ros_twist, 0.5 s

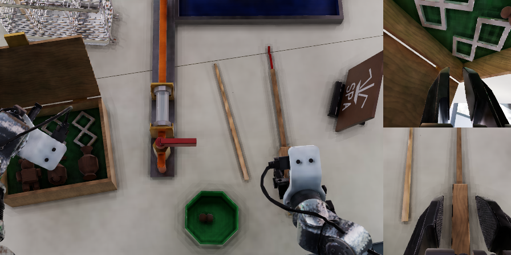R 280 -198 42, 79 -4 -61, -5 -100 1, 36. L 403 258 89, 42 15 -89, -71 67 -22, 15. Camera 72 8 930, 32 -5 -95, -16 -99 0

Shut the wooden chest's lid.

right_twist: {linear: {x: 0.031, y: 0.070, z: 0.066}, angular: {x: -0.03, y: 0.07, z: 0.64}}
right_gripper: {position: 0.036}
left_twist: {linear: {x: -0.024, y: -0.053, z: 0.100}, angular: {x: -0.38, y: -0.37, z: 0.34}}
left_gripper: {position: 0.034}
